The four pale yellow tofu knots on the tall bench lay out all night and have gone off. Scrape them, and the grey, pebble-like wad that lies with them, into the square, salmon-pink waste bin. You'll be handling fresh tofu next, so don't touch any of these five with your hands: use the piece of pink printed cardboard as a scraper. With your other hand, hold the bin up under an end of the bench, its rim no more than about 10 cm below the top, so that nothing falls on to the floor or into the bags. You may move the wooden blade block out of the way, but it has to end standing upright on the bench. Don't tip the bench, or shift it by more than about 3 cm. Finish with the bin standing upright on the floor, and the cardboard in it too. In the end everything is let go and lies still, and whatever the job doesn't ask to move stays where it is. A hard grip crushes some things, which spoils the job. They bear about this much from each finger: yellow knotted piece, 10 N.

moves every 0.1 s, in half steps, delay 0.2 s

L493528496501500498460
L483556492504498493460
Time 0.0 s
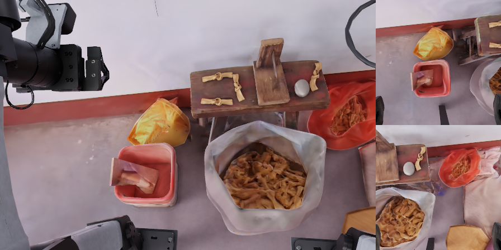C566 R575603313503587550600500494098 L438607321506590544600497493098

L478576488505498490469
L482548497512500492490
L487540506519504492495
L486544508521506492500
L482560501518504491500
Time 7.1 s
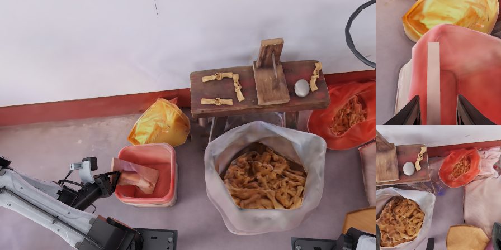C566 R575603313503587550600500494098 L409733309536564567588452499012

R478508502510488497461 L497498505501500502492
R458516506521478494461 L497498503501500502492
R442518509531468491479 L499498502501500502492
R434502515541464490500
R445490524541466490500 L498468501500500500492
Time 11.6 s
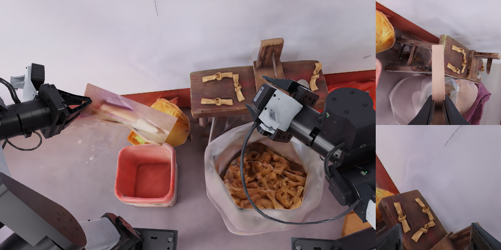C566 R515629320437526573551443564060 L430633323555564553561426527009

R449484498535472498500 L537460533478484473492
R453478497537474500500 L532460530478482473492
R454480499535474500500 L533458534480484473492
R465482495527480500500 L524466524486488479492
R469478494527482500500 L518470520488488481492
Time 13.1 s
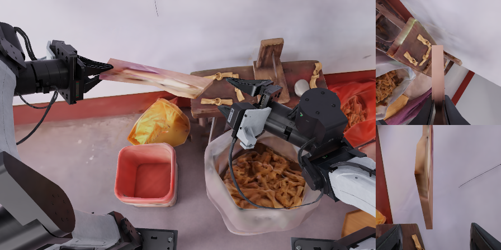C566 R500633321419512558530425558060 L444624336567559544531423556009

R491482496511496503500 L499484502
R491484496509496502500 L499484502
R493486496507496502500 L499484502
R493488498507498502500 L498486501
R496490499 L498490501
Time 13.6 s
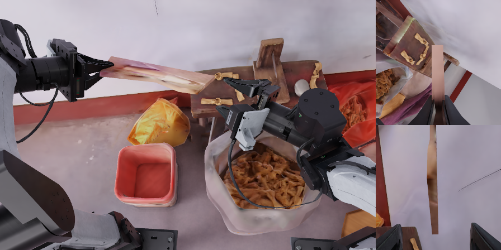C566 R499631321418510557529423556060 L444622337568558545529423556009

R498494501 L499496498
hold
hold
hold
hold
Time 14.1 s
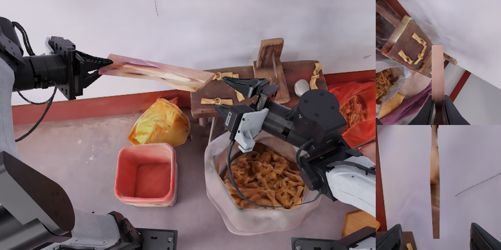C566 R499630321418508556530422555060 L445621337568558545529422556009

R475504516498500499500
R450506529
R432502539498498499500
R434494544
R450488542
R459490539503504503500
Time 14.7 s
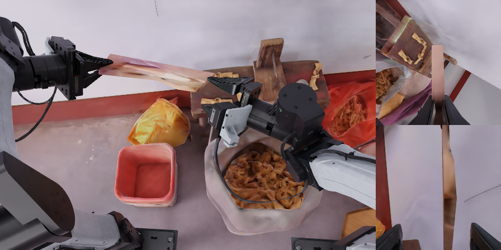C566 R489633324416511553526423558060 L445621337568558545529422556009

R479492527503506503500
R490490517503504503500
R498488509502504501460
R498486507501504502460
R498488507501504502460
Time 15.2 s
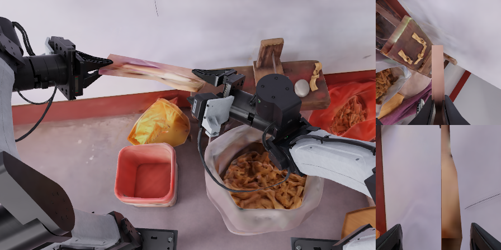C566 R484633328416511553526422557041 L445621337568558545529422556009

R499492504501502502478
R498500499498500501492
R497500497500498500493
R497500497500498500493
R497500497499498498493
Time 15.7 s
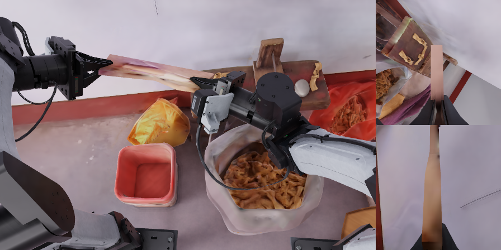C566 R484632330417509555529422556007 L444622337568558545530422556007

hold
hold
hold
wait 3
L500498500502500499540
L500498500502500499540
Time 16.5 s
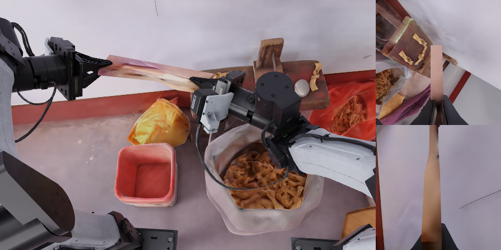C566 R484632330417510555529422556007 L444622337568558545529423556007

L500500500501500502532
R506490507 L497506503499500504506
R507488508504504505493 L495508504
R506488507504504505493 L495508504
R506488507504504505493 L495508504
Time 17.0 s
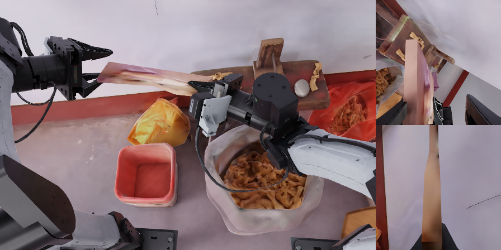C566 R483634328416512553525422558007 L445620336568557546528422555049

R506490505502502506493 L497508503
R505492503 L494506500
R502498501 L491502498
R534498501492514507493 L491490492503502510540
R565496500485526513493 L494480487507504517540
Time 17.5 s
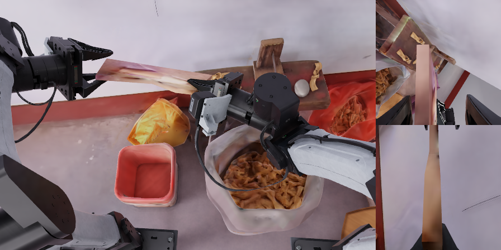C566 R483631329416509554527422556007 L445621336568557546528422556049

R562498499484524511493 L496478487509504516531
R570490503484528515493 L517478493513504523511
R576494505480532516494 L535484498517506530506
R565506502481528512493 L534488503514504527500
R571506502477530513493 L536500508515502529500
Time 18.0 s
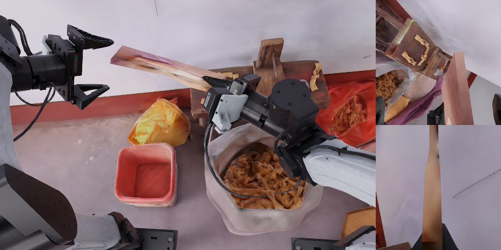C566 R494629328424507564541428556007 L447619335564562546538423551097

R576510503473532514493 L537508519515498531500
R567520501474528510493 L526510517512496526500
R571520500472530510493 L531504522517498528500
R577526500468532513493 L531502528520496534500
R566532499469528509493 L524504524517494528500
